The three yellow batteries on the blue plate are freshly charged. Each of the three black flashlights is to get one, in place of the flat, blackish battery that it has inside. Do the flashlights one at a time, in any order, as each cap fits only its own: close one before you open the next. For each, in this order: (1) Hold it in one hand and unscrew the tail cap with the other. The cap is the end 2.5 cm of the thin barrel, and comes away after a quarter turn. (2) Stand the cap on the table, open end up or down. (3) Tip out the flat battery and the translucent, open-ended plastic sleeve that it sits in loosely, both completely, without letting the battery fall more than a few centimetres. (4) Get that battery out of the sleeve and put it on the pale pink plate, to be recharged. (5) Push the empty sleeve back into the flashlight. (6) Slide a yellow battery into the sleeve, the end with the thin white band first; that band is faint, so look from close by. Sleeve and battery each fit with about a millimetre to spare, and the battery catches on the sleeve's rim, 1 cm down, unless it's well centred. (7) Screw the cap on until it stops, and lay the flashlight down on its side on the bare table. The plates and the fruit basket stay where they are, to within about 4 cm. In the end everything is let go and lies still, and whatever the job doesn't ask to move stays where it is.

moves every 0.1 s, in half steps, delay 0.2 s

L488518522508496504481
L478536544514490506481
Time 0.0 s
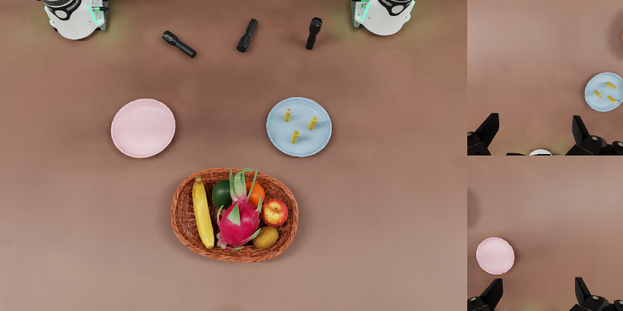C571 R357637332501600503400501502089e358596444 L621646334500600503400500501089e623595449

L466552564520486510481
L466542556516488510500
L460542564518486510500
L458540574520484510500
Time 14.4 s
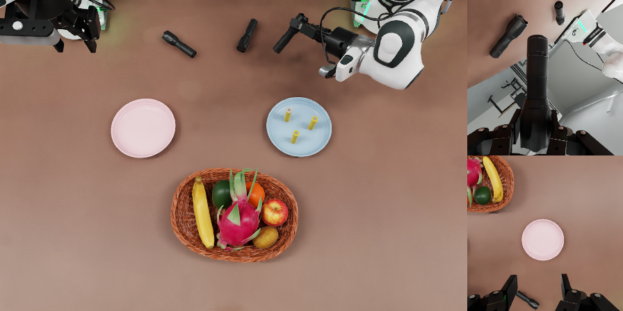C571 R424645355498600502400498501058e366595454 L539716427423517561447430453038e613599437

R580512522500506496500 L464496476478506526490
R592512524500506496500 L460496474476506530490
R576508518500504496500 L468498480482506522490
R580506520500504496500 L468500478480506524490
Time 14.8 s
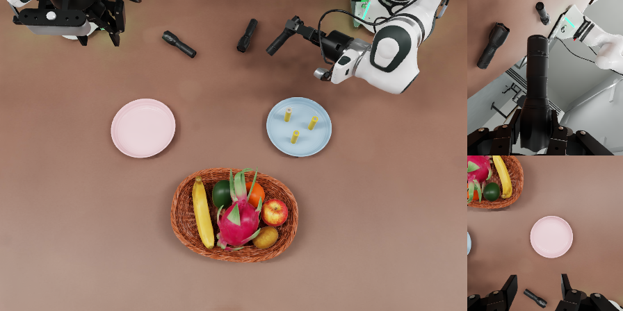C571 R435647359498600501400498501058e368595454 L535714423422514561455420460038e612600434

R584502518500504496500 L466498476478504526490
R596502520500504496500 L460496472476504530490
R578500512 L468498480482504522490
R582502512 L466498478480504522490
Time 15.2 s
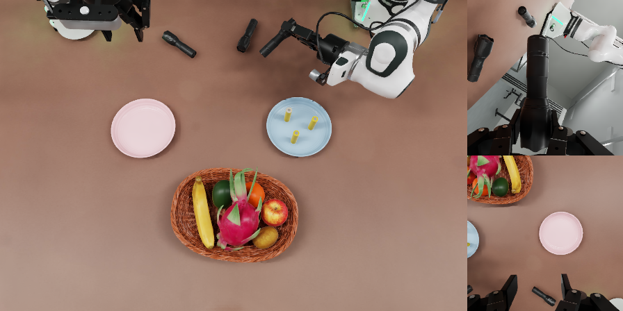C571 R445649364499600501400499501058e370595453 L532713420421511560464412468038e611601431

R584502512 L464498476478504526490
R596502514 L460494474474502530490
R576500508 L468498480480502524490
R578504508 L466498478480502524490
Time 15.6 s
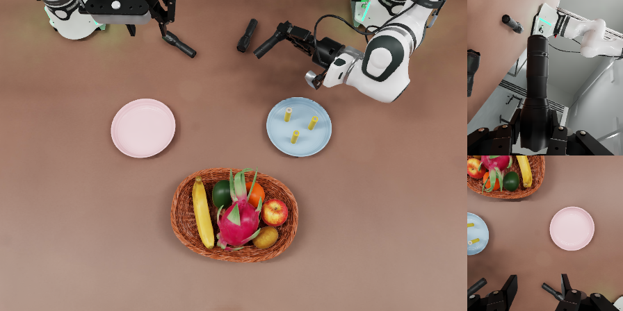C571 R456650368500600502400500501058e373596450 L528712417420508559473406477038e610603429

R580508506496506502500 L464498476478502524490
R590510510494506502500 L460496472474502528490
R572506504494504502500 L466498480480502522490
R560528500 L464498478478502524490
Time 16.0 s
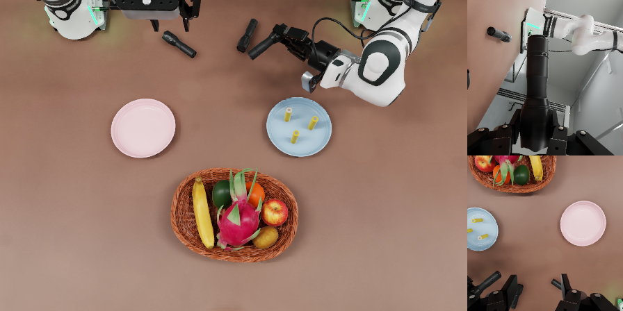C571 R467652372501600502400501502058e376598446 L524711414419505558484402486038e609604427

R548550494 L462496476476502528490
R540564494496504500500 L460496474474500530490
R528550494496504502500 L454494468470500534490
R514530496494504502500 L448492462466498538490
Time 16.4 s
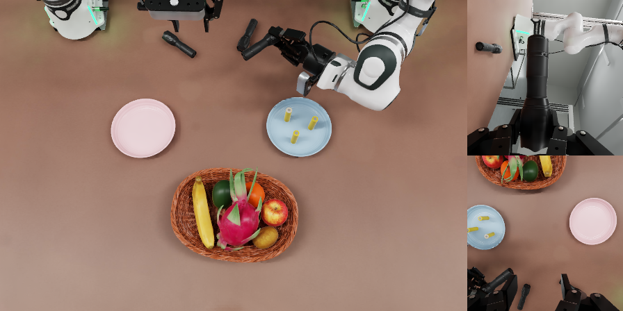C571 R476657374501600502400501502058e380599442 L521709411418502557495400496038e608605424

R506510496494504502500 L442490458462498542490
R502498494492504502500 L440490456460496542490
R502496494494504502500 L438490456460496544490
R502496496494504502500 L440492456460494544490
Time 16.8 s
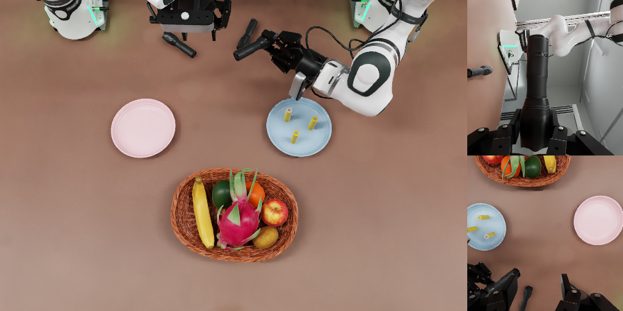C571 R478663374501600503400501502058e381600441 L515707406417497556512402513038e607608421

R502496498494504502500 L440492456458494544490
R500496498 L440492456458492542490
R500496498 L438490456458490542490
R498496500 L438488458458490542490
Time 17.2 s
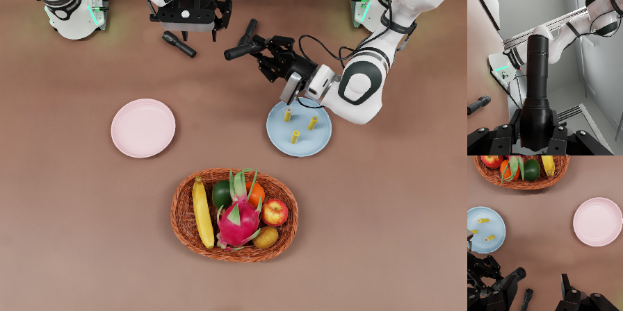C571 R479663373500600501400500503058e381600441 L507705399416490553531411532038e605611416

R496496500 L438488458458490542490
R498496500 L438490458458490542490
R498496500 L438490456458488542490
R498496500 L438490456458486540490
